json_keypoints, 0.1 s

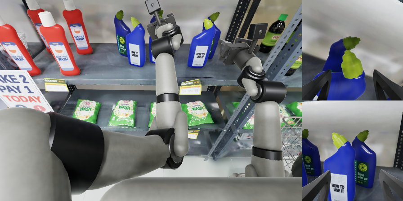R 611 -232 178, 97 18 14, 18 -98 1, 67. L 726 14 203, 100 -1 -3, 1 -91 42, 59. Base. Camera 66 60 419, 70 0 -71, 0 -100 0
{"right": {"points": [494.2, -254.2, 161.4, 603.0, -189.3, 177.5, 619.1, -275.1, 178.0]}, "left": {"points": [605.7, 14.7, 207.6, 725.9, -21.8, 220.0, 725.2, 49.6, 186.9]}, "base": [0.0, 0.0, 0.000]}

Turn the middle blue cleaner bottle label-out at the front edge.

{"right": {"points": [494.2, -254.1, 161.5, 603.1, -189.4, 177.4, 619.0, -275.0, 178.0]}, "left": {"points": [621.1, 15.6, 203.9, 741.7, -20.3, 215.0, 740.3, 51.4, 182.6]}, "base": [-0.1, 0.0, 0.000]}
